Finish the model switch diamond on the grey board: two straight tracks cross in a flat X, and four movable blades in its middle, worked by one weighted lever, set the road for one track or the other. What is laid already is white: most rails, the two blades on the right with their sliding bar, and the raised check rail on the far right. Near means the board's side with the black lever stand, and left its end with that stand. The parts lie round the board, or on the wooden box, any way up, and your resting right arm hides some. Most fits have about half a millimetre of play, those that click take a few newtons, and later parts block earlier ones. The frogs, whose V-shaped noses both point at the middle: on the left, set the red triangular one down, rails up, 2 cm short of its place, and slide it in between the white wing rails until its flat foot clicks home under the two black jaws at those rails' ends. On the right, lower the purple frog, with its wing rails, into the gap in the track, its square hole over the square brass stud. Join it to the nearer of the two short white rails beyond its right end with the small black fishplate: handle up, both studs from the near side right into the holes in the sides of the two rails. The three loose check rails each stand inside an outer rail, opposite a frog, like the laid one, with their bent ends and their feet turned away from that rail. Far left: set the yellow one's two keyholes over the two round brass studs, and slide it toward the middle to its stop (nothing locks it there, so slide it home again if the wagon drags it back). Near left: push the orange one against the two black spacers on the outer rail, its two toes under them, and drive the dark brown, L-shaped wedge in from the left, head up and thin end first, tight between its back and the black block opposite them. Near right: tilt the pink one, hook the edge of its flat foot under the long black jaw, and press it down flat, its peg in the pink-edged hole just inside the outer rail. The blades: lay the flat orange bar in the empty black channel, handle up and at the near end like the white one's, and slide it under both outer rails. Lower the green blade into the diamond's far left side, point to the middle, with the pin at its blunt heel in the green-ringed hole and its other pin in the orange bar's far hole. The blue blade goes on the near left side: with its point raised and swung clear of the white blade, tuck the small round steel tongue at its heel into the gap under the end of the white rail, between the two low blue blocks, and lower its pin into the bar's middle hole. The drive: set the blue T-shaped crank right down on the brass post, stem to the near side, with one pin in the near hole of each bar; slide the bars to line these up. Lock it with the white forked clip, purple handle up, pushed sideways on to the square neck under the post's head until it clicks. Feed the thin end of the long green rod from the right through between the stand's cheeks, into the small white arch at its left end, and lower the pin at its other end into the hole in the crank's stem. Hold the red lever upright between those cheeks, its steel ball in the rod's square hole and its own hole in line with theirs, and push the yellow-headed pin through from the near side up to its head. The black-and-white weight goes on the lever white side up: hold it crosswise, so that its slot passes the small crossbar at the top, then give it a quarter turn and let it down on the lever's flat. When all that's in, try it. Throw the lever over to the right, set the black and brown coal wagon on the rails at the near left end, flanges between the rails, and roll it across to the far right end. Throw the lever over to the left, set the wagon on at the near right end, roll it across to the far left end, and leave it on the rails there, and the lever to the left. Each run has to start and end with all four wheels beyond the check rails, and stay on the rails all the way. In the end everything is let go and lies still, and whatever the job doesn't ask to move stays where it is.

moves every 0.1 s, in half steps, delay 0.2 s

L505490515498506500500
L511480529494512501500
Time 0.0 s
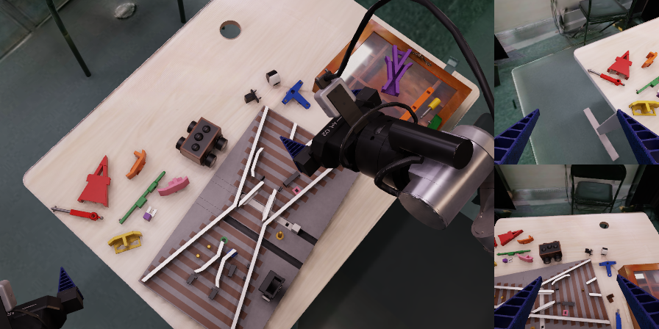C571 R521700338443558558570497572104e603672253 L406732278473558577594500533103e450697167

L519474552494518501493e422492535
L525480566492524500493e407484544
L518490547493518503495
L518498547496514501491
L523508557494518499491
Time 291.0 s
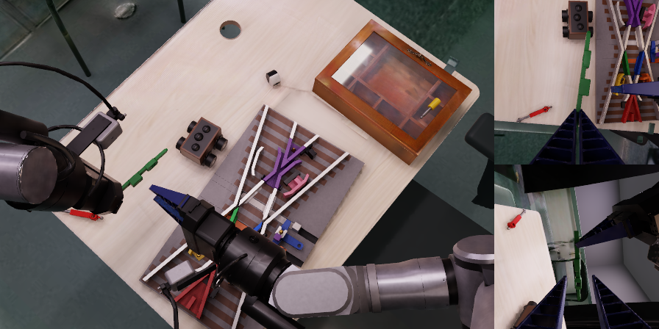C571 R458713309416513553497402520037e578682266 L446715311530593523583487445006e418634234

hold
hold
R493502504500500500484
R487504509502500500484
R483502510502498500490
R488500507
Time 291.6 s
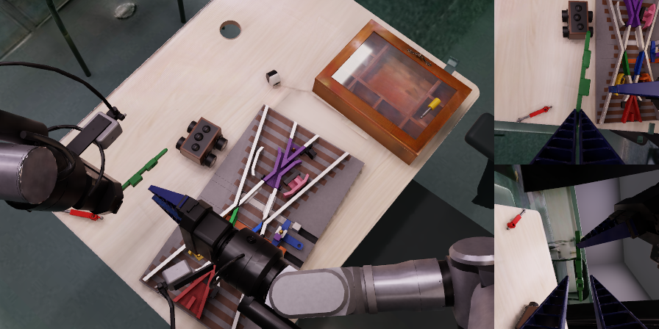C571 R457714311416513553497402520023e577682266 L446715311530593523583487445006e418634234

R488500507
R484502508
R481500510502498500500
R488500507
R488500507
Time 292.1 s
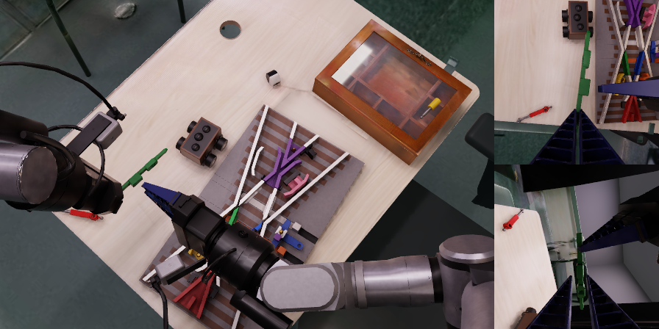C571 R454714313416513552497402519021e573683267 L446715311530593523583487445006e418634234

R484500506
R484498506
R486500507
R486500507
R486498507
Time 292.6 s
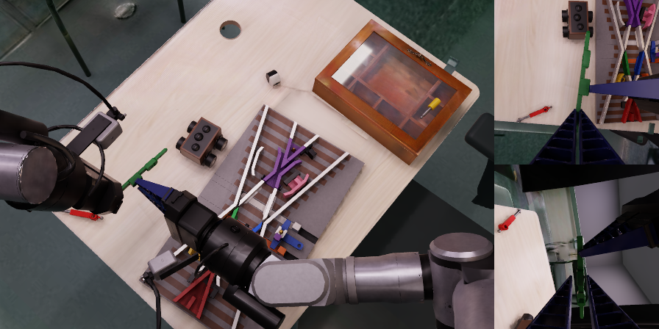C571 R451715315416513552497402519021e571683268 L446715311530593523583487445005e418634234

R490498506
R493498503500498500478
R496498501500498500478
R498500500500500500490
R498500500500500500491
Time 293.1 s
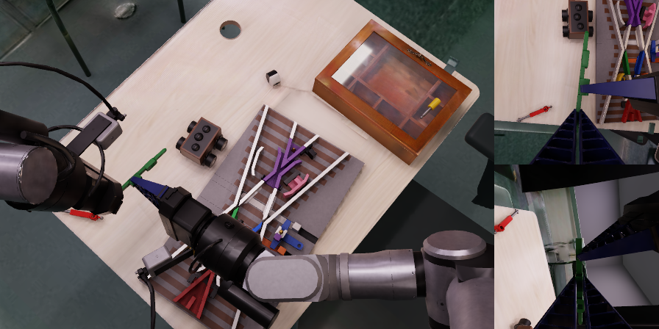C571 R449715316415513552497402519010e569683268 L445715311529593523583487445005e418634234

R500500500500500500491
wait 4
L500500500500500500514
L500500500500500500509
L500500500500500500505
hold
hold
hold
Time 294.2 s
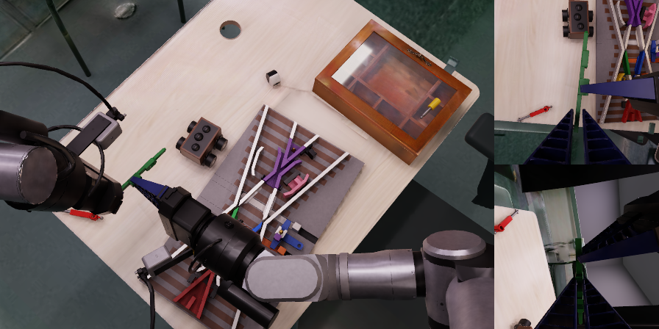C571 R449715316416512552497402519009e569683268 L445715311529593523583487445014e417632233

L495482497
L488464491
L482444488
L481436483
L486452489
L501464469496510493500
L512466447493518488500
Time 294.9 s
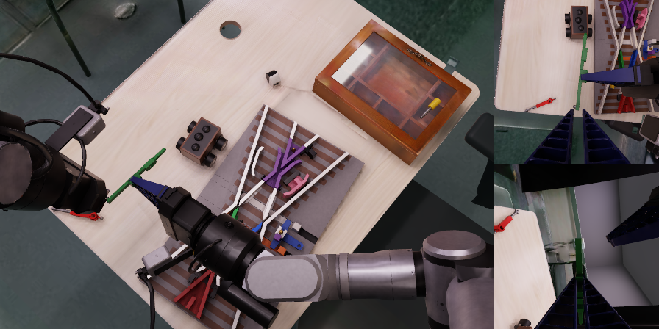C571 R449715316416512552497402519009e569683269 L441702309529593524583488445014e412628230

R507482497494500501491 L518474441498518483500
R513466497490502500491 L528488435501518478500
R509462498493502503491 L524498444500514482500
R505470497487502503491 L525500446504508482500
R511476498479506503491 L531500439510506482500
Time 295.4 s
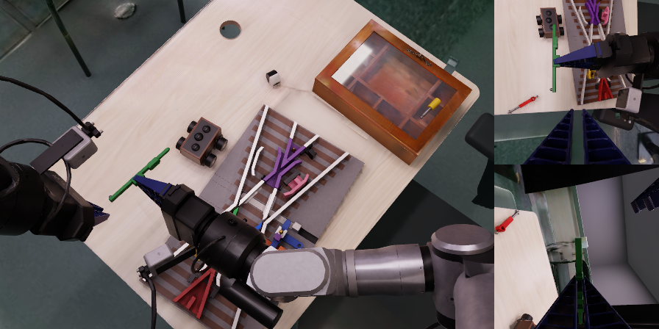C571 R451711315416515552497403524009e572681271 L446697294546588516571475434014e404627220

R511470498477506503491 L529506431510506482500
R511474496477506503491 L535510430512502482500
R511472498479506503491 L533514432514496483500
R511476496479506503491 L533516430514496485500
R515474499479508503491 L533522432515494487500
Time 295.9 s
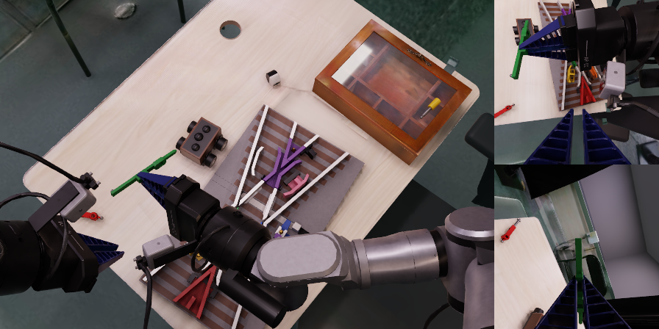C571 R454706314419526552500411545009e575675276 L454698280559576526566473430014e394630203

R515478497477508503491 L534526434515490489500e481514415
R515476497477508503491 L533528432515488489500
R515478497479510503491 L534530436516488492500
R517478498479510503491 L532540436515484497500
R517482496479510503491 L531540438513486497500
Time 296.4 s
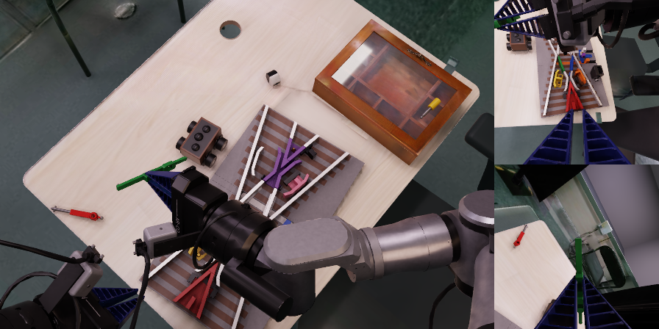C571 R458702314422535552506422563009e577670279 L461703265561565544571478433014e389632183

R519480498479512503491 L533542440513486499500
R519482496477512503491e502478517 L528550445512482503500
R519482498479510501491e502476517 L526548451516480504500e527600406
R519482498481512502491 L526558451517476506500e545620387
R521484497479514503491 L522566452516472510500e568626378
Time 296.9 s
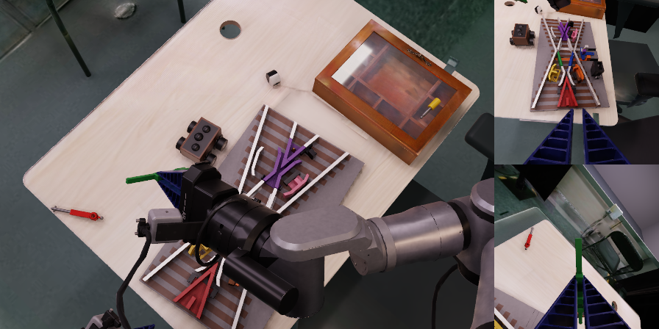C571 R463699313427545551514438577009e578666282 L466713254554561558579487440014e392640168

R519486496481512504491 L516564457514472510500e579608385
R521486499481512502491 L513568464507480506500e572578414
R521490497479514501491 L512572468500488502500
R521486499481516502491 L505570479501494504500
R528490496477518501491 L504544484
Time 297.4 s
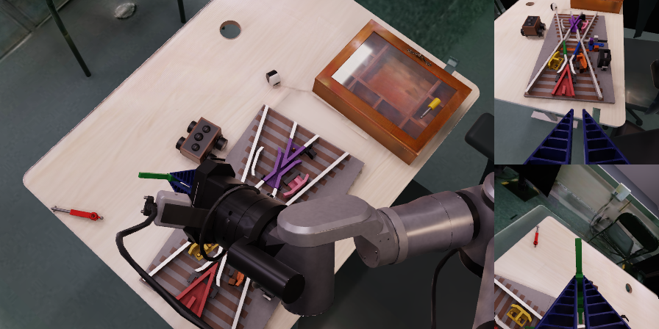C571 R469697311432554550526454585009e578663284 L470729246540557572588499453014e404661148

R532488495473520502491 L502516492
R536490496473524502491
R536492496475526502491
R534496494475526502491
R534496494475526502491e503488507
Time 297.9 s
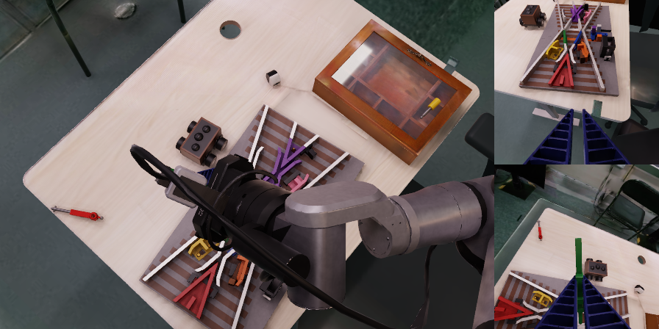C571 R478696310442566548544476587009e579661285 L471734244538557572589500454014e409665145

R537500492475526502491e503486507
R538500495477528501491
R538506495475530500491
R537508492475528500491
R538512495478530499491e509482506
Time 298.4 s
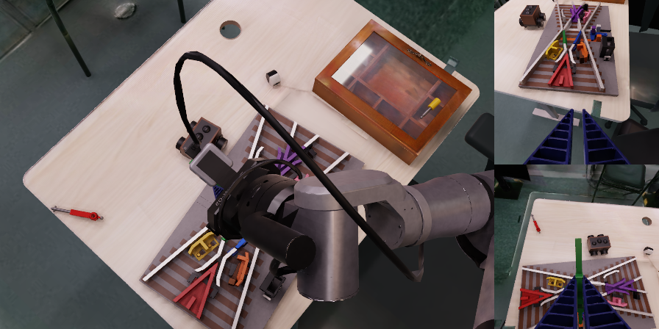C571 R488696308453576545565496576009e579659286 L471734244538557572589500454014e409665145

R539516493480532499491e510476509
R540516495482530498491
R539520493480530497491
R538522495480534497491
R537526492482534498491e513472507
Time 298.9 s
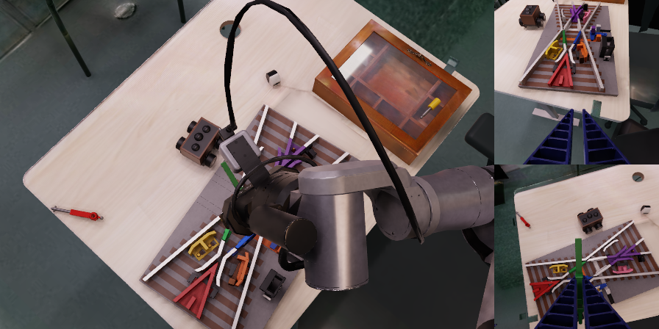C571 R498700306465584541584508554009e581656287 L471734244538557572589500454014e409665145

R537528490482534498491e516464510
R540530495485532494491
R537532492487534495491
R537536490485534494491e508486502
R533540489487534495491e507480506
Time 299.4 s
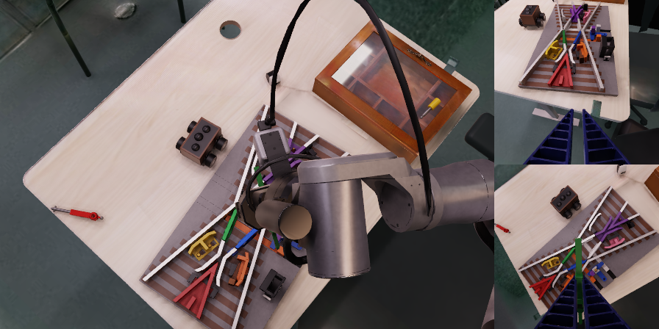C571 R507707304479591536596513523009e583653287 L471734244538557572589500454014e409665145

R535540498489536493491
R532544493489536495491
R532546493491536496491e500498500
R531550491491536494491e497494503
R530550495492534492491
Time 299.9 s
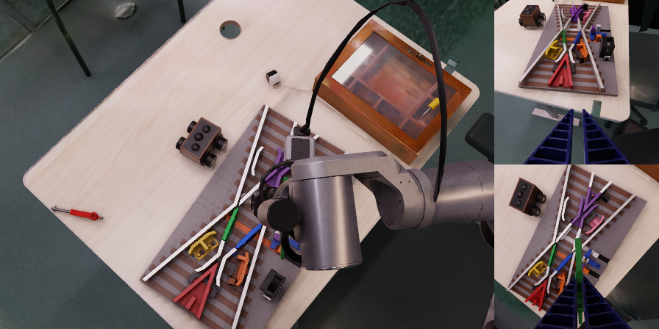C571 R515718302494595530599510489009e583654287 L471734244538557572589500454014e409665145

R526554494494536492491
R527558492494538490491
R527564490494536490491e485510503
R524564493496534493491e486504505
R517540498499520494491
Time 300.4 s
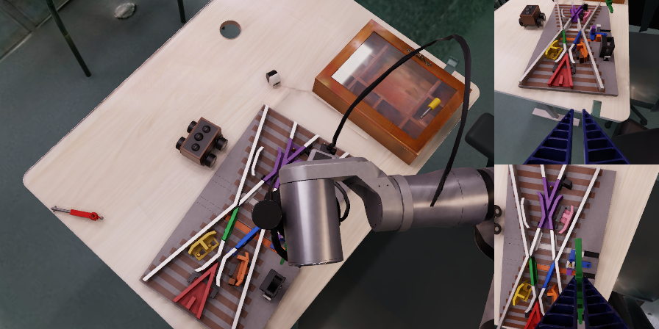C571 R522731300509597524590503456009e581657286 L471734244538557572589500454014e409665145

R509534498500508498491
R507536497
R512538495e498500500
R508532494499502498491e495498503
R508522500
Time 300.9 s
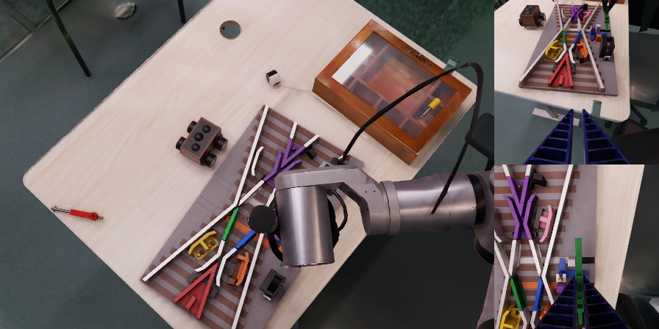C571 R525742300514596523585500447009e580658286 L471734244538557572589500454014e409665145

R502518500
R502516499
R505516495
R503516495
R503518497498502500491
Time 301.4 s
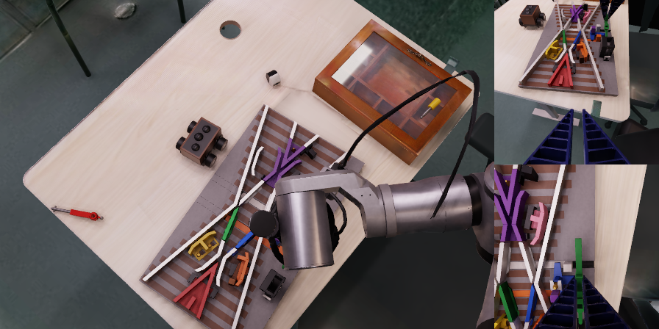C571 R526745300515596523584500446009e580659286 L471734244538557572589500454014e409665145

R503514497
R503506497
R501504496
R501502496
R501502496
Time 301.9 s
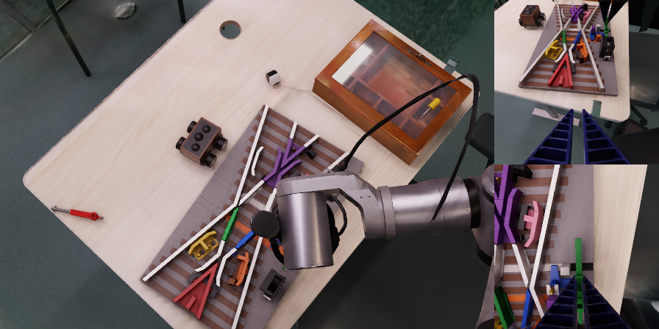C571 R526748300515596522584500445009e580660286 L471734244538557572589500454014e409665145

R500502498
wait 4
R497504495500500500505
R494506490
R496506491
R497506493498500501500
R496506491
R497504493
R496504493498502501500
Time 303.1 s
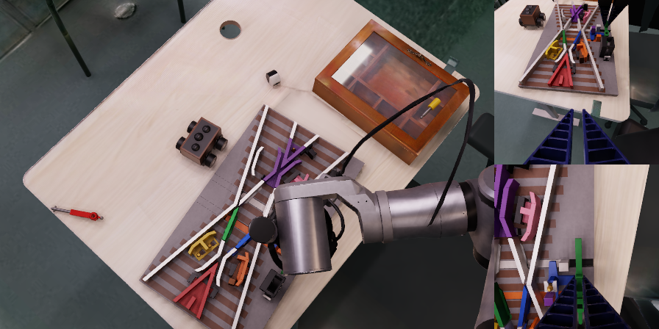C571 R525749298514597521584500446010e579661285 L471734244538557572589500454014e409665145

R494506490
R494504492
R494502492
R494502490
R494502490
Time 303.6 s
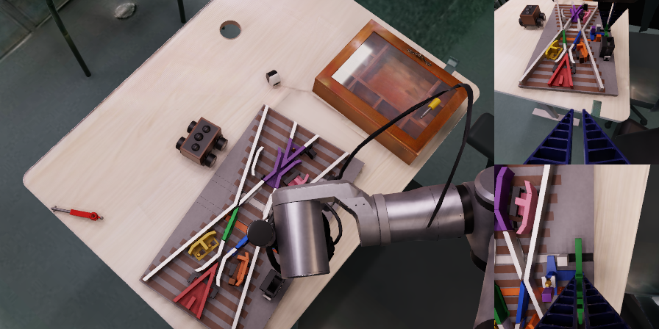C571 R524750296514597520583500445010e578662285 L471734244538557572589500454014e409665145

R494500490
R494500490
R494500490
R494500490
R492500490
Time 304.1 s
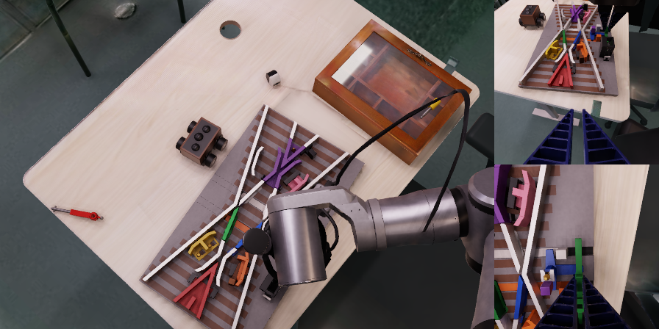C571 R523751293514597520583500445010e577664284 L471734244538557572589500454014e409665145

R492500490
R494500492
R492500490e494494507
R492500490e494494507
R490498491
